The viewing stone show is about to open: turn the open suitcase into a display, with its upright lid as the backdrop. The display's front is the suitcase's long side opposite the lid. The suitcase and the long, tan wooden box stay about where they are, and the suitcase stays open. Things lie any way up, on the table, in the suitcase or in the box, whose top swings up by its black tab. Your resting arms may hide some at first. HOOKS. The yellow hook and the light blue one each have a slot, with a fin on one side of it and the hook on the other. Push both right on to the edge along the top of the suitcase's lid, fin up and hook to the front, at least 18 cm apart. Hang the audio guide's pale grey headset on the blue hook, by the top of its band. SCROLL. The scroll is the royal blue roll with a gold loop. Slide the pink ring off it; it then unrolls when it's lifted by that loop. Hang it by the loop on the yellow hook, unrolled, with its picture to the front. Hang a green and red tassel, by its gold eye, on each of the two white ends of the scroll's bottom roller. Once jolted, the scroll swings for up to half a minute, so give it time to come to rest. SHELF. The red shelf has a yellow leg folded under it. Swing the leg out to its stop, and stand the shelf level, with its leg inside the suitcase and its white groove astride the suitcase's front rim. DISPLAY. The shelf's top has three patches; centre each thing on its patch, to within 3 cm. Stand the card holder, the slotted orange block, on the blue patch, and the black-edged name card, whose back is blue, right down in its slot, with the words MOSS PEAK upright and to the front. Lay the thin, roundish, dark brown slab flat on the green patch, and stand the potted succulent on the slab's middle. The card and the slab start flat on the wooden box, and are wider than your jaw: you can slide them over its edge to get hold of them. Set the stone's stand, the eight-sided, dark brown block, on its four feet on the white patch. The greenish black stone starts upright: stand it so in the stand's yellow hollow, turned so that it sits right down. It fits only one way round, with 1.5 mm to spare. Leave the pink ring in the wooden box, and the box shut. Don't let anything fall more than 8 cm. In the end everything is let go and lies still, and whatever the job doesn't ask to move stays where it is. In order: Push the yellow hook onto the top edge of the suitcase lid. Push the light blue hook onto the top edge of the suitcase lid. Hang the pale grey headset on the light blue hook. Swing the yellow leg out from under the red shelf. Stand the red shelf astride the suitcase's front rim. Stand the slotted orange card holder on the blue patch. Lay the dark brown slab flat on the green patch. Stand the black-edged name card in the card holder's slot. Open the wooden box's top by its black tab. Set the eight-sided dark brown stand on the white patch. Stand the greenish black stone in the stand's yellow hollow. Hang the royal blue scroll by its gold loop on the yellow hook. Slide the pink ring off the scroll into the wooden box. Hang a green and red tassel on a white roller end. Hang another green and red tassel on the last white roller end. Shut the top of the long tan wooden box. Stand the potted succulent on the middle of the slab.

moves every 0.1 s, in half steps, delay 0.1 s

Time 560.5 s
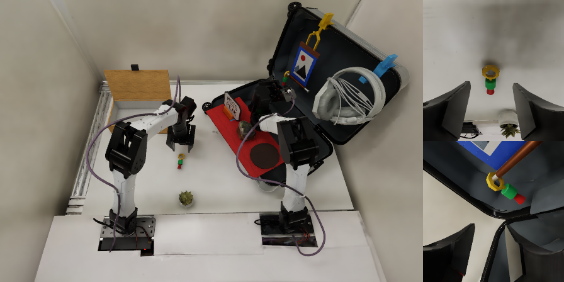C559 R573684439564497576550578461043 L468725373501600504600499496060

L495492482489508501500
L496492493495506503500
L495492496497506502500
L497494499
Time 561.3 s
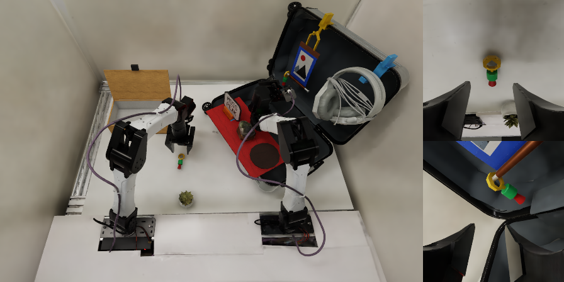C559 R573684439564497576550578461043 L468723370501600499600499492060

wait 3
L499510503
L499520503
L500534500500502500500
L501542497
L499548494498504501500
L501538493
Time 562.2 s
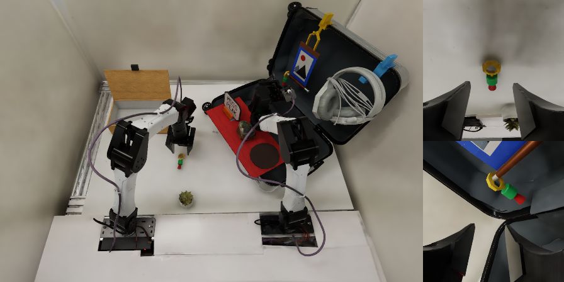C559 R573684439564497576550578461043 L468727371500600499600499491060

L500532496
L502528495
L499530494501504502500
L500534491
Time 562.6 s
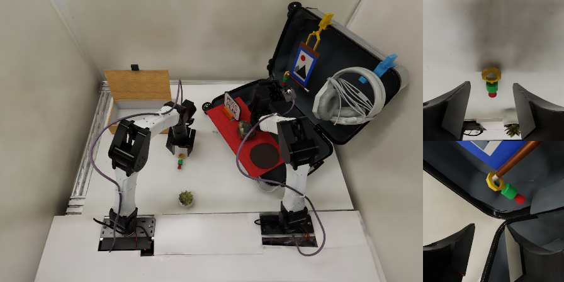C559 R573684439564497576550578461043 L468730371501600499600499491060

L499534494
L499532494
L498524492
L498518492
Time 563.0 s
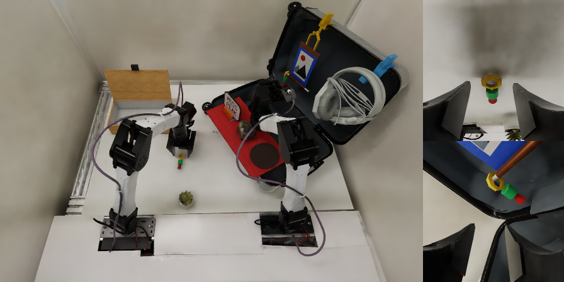C559 R573684439564497576550578461043 L468733371501600499600499490060

L498514492
L498512492
L497512490
L497512490
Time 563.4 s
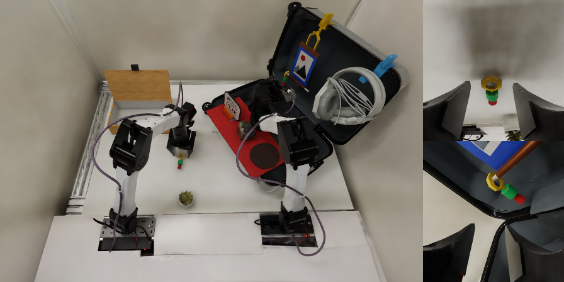C559 R573684439564497576550578461043 L468733371501600499600499490060

L498510492
L498506497
hold
hold
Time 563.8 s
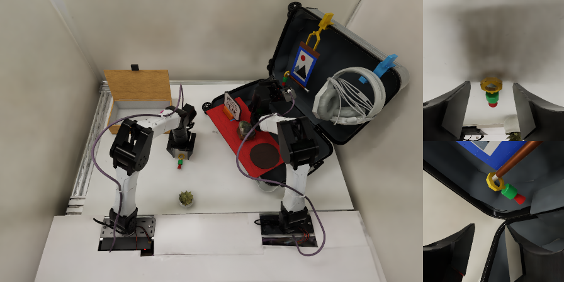C559 R573684439564497576550578461043 L468735370500600499599500489060

hold
L500498500500500500460
L500498500500500500460
L500498500500500500460
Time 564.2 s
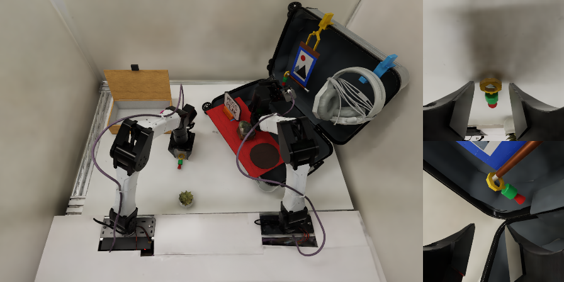C559 R573684439564497576550578461043 L468735370500600499599499489028

L500498500500500500472
L500498500500500500472
L500498500500500500472
hold
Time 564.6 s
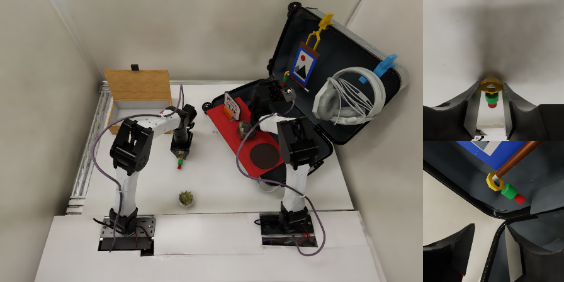C559 R573684439564497577550578461043 L468735370500600499599499489028

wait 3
R491474500497494495500 L500482500
R482450501497490490500 L500466500
R467410498492482482500 L502442508504498495490
R454380496489476476500 L506420515508496491490
R444386490484472472500 L516412528513492483490
R433408487482472471500 L523410533516488475490
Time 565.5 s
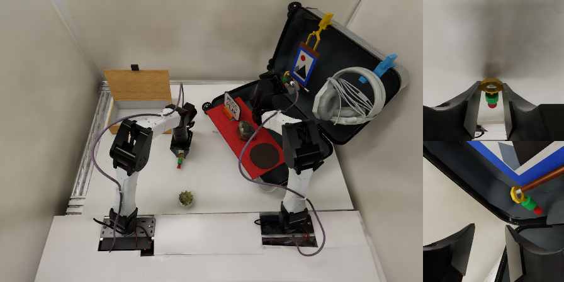C559 R570666439559492581556576467043 L468730370501600499599499489028

R430442487477472472500 L528416537518486471490
R428468486473472469500 L530424541518482467490
R427474484473472469500 L534428543519482464490
R427466477477470472500 L538426547520480461490
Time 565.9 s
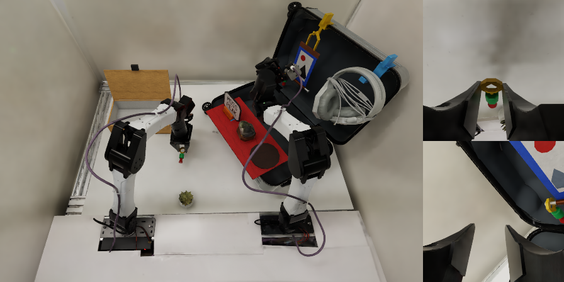C559 R561654436547491588567568471043 L471723373510599504599491493028

R423460470480470472500 L543422556524482457490
R420458465482468473500 L545416559525482456490
R419462463483470475500 L546414561527482455490
R417472462483468475505 L546410561527484455490
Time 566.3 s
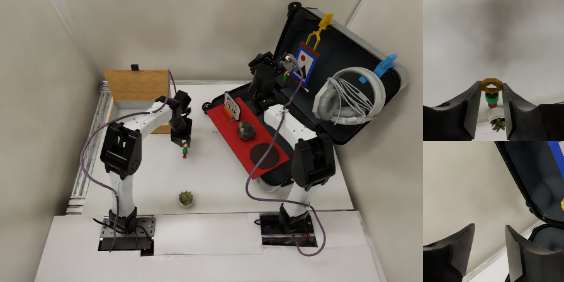C559 R551644430534491594576561478043 L475718378523597511597477499028

R417478459482468473505 L547408563527484455490
R419484458482468473500 L544406562527486455490
R419484454485468474500 L544402562528486452490
R417484451485466474500 L543396563528488452490
